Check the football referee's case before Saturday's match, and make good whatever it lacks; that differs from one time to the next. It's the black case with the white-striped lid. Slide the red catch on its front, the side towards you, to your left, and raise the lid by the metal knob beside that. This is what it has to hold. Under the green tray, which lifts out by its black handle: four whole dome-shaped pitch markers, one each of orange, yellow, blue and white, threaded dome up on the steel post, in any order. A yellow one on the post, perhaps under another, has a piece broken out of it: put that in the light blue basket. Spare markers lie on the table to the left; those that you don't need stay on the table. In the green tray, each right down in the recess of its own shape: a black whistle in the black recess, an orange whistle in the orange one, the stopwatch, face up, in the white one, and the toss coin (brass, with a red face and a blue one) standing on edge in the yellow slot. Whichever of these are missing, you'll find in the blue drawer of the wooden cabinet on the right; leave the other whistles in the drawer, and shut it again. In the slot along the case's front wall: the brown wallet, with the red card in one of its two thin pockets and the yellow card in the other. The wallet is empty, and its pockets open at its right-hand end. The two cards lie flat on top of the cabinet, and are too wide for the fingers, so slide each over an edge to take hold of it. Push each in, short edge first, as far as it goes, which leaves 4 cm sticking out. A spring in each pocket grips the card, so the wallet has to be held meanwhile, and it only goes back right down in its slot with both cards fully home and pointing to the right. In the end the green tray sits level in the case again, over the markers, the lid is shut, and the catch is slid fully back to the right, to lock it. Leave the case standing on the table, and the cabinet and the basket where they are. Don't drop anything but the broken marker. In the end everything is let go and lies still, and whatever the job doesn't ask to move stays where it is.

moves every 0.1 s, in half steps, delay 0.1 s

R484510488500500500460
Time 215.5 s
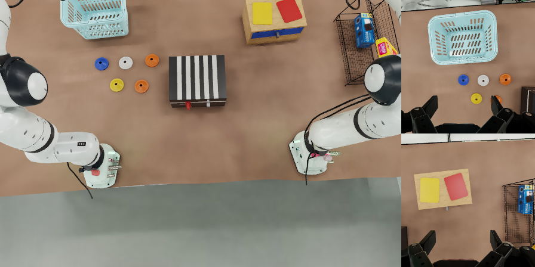C578 R625689441504599509600496502089e631638316 L372688431497600503600503505090e370641311

R468518476502500501460
R449530462503500499460
R435536449506500501468
R429538440507502500477
R430538434509502501486
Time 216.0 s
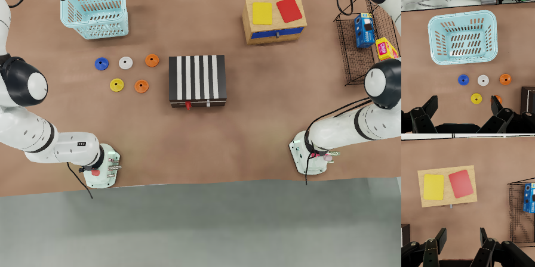C578 R617694438504600509600496503054e631638314 L372688431497600503600503505090e370641311

R434538432509502501495
R438538432510502499500
R440540433508502498500
R440540433508502498500
R441540436508502498500
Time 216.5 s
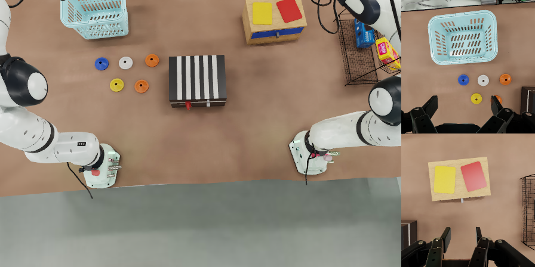C578 R603701428503599511600497503045e631636304 L372688431497600503600503505090e370641311

R441540438510502499500
R441540438510502499500
R441540438510502499500
R441538438510502499500
R440538440510502499500
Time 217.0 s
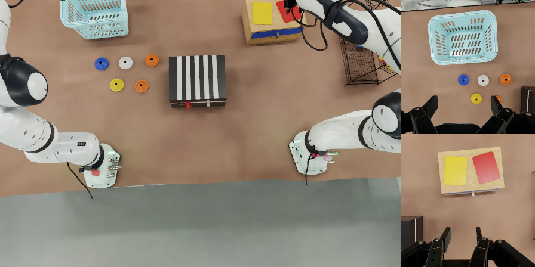C578 R589710418502599513600497504045e632636297 L372688431497600503600503505090e370641311

R440538440509504501500
R439538442509504501500
R439538442509502501500
R439538442509502501500
R438538444509502501500
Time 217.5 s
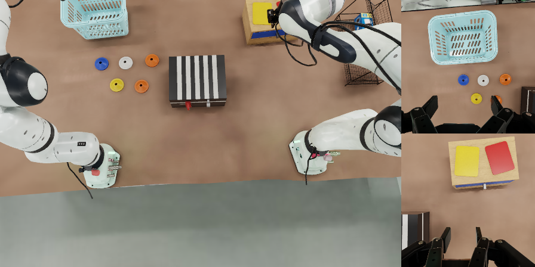C578 R576717407503599515600497504045e632637292 L372688431497600503600503505090e370641311

R438538444508502502500
R438538444508502502500
R436536444508504502500
R436536444508504502500
R436536444508504502500
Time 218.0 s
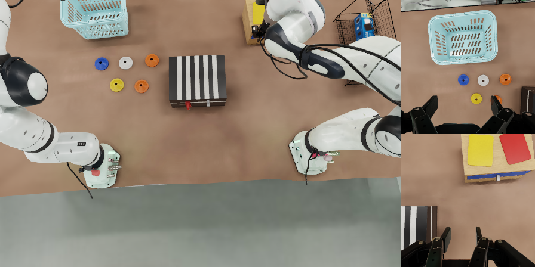C578 R563725397503598518600497504045e631637289 L372688431497600503600503505090e370641311

R435538446508502502500
R436538447508502502500
R434540450508502502500
R433540452508502502500
R432542454508502502500
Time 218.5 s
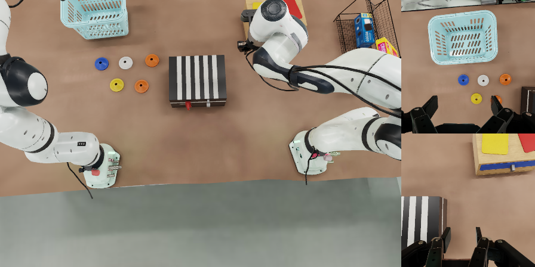C578 R550732386502598521600497504045e629637288 L372688431497600503600503505090e370641311

R431544456506502501500
R430544457506502501500
R428544456506502501500
R427544458506502501500
R426544457506502501500
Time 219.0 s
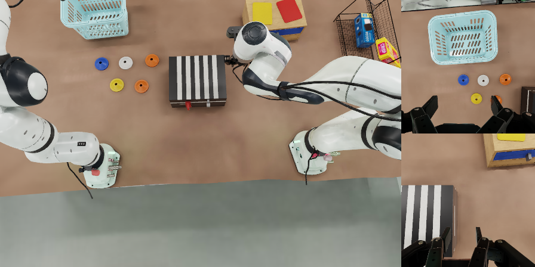C578 R537740376501597524600498504045e626637290 L372688431497600503600503505090e370641311

R424544456506500501500
R421542457
R418540457505500503500
R416540458
R414540457
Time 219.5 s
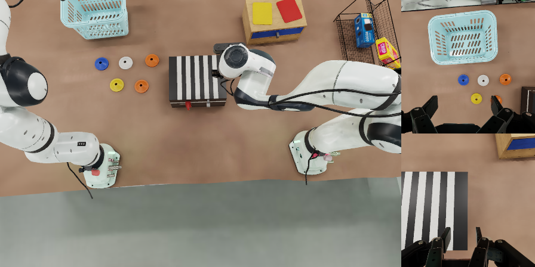C578 R525748366501596527600498504045e621637295 L372688431497600503600503505090e370641311

R414542457502502504500
R412542456
R410544455502502504500
R410544455
R412544453501502503500
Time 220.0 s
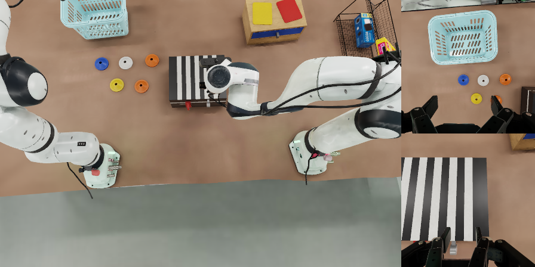C578 R512756357500595530600499504045e614639305 L372688431497600503600503505090e370641311

R412544453502502501500
R416544453
R416544453
R419542455503504499500
R438530471
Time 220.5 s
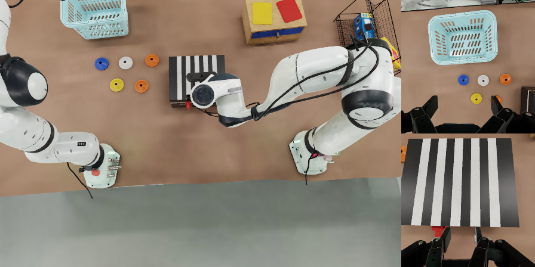C578 R498764347498595532600500506045e604644317 L372688431497600503600503505090e370641311

R445528478
R453522485
R456520487
R461518488
R473512495
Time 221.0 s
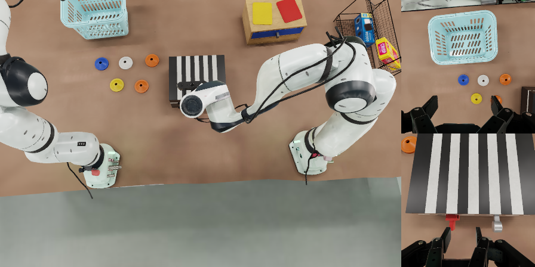C578 R489769340498595532600501505045e596649322 L372688431497600503600503505090e370641311

R475510499504504498500
R480506502505504499500
R480506502505502499500
R479506499505502499500
R480506497505502499500
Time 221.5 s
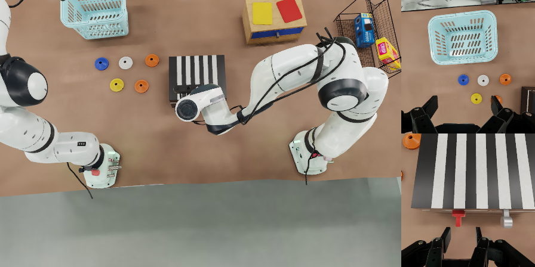C578 R486771338498595532600501505045e592652324 L372688431497600503600503505090e370641311

R480506497505504499500
R485504502504504498500
R490502505
R492500509
R495498511
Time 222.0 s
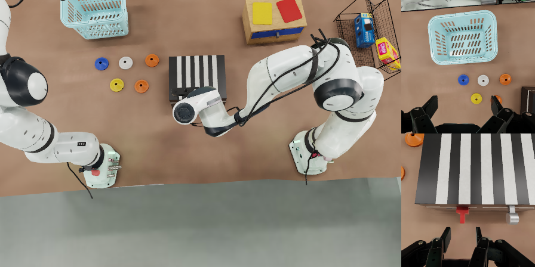C578 R483772336498595532600501505045e590653325 L372688431497600503600503505090e370641311

R496496510
R496496510
R496496507
R498498503
hold
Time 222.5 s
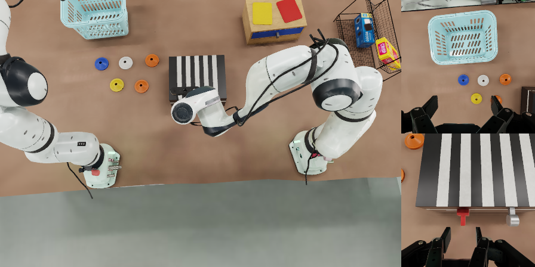C578 R483772337499594534600500504045e589654325 L372688431497600503600503505090e370641311

hold
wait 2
R499516506
R498530511
R498544515
R493552515
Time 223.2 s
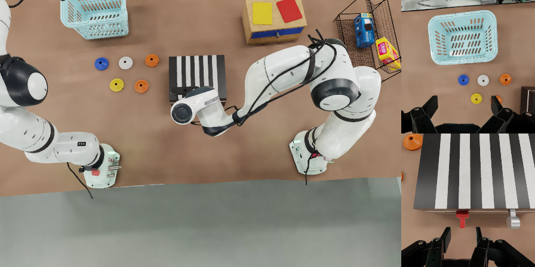C578 R483774339500594535600499503045e588655325 L372688431497600503600503505090e370641311

R490556513
R485556512
R480552509
R474546508497500505500
R464532501497500505500
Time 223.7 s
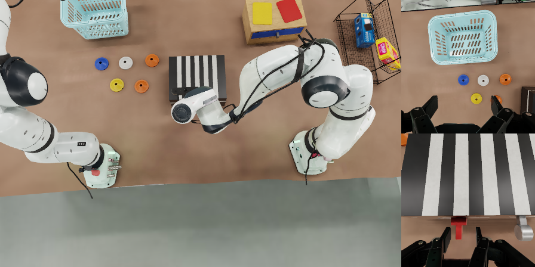C578 R484783343501593536600497503045e584659328 L372688431497600503600503505090e370641311

R453518497497498505500
R446508493497498505500
R445502494
R448500497
R450502498
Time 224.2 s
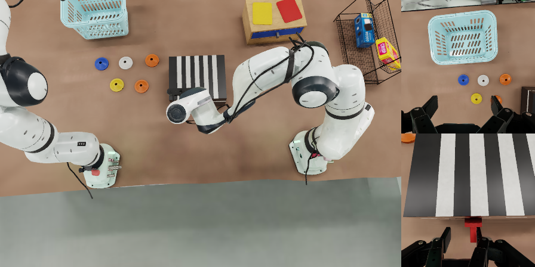C578 R477786343500594535600499502045e580664329 L372688431497600503600503505090e370641311

R448502497
R445502497
R457502497
R471502498497494501500
R482502498497494501500
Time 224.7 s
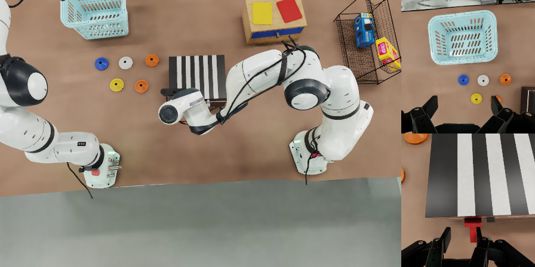C578 R470786343500593536600499501045e576668329 L372688431497600503600503505090e370641311

R483500497496494502500
R496490495496494502500
R510482492496494502500
R524462484496494502500
R537442478496494502500
R556426473496494502491
R574418475496496500491
R597432484496496500494
